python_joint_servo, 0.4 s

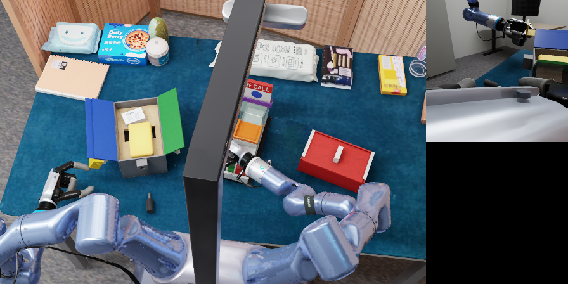R joints 41 -106 28 -80 -99 28 49, 324 86 127, -54 84 -7, 84 54 1, 53, tips -23 69 136, -29 140 136, -29 83 76, -47 87 73, -63 88 64. L joints 12 -77 2 -77 97 84 -69, 224 384 135, 43 -90 10, 90 43 -6, 51, tips 33 73 136, 38 143 134, 36 85 76, 53 87 71, 71 91 66. Camera -339 -48 1463, 48 7 -87, 15 -99 0
right.servo_j([0.722, -1.857, 0.484, -1.393, -1.726, 0.487, 0.848])
right.gripper.move(0.053)
right.move_thumb(-0.023, 0.069, 0.136)
right.move_index(-0.029, 0.140, 0.136)
right.move_middle(-0.029, 0.083, 0.076)
right.move_ring(-0.047, 0.087, 0.073)
right.move_little(-0.063, 0.088, 0.064)
left.servo_j([0.202, -1.336, 0.034, -1.345, 1.696, 1.460, -1.199])
left.gripper.move(0.051)
left.move_thumb(0.033, 0.073, 0.136)
left.move_index(0.038, 0.143, 0.134)
left.move_middle(0.036, 0.085, 0.076)
left.move_ring(0.053, 0.087, 0.071)
left.move_little(0.071, 0.091, 0.066)

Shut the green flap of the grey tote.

right.gripper.move(0.050)
left.servo_j([0.227, -1.367, 0.036, -1.351, 1.703, 1.478, -1.151])
left.gripper.move(0.050)
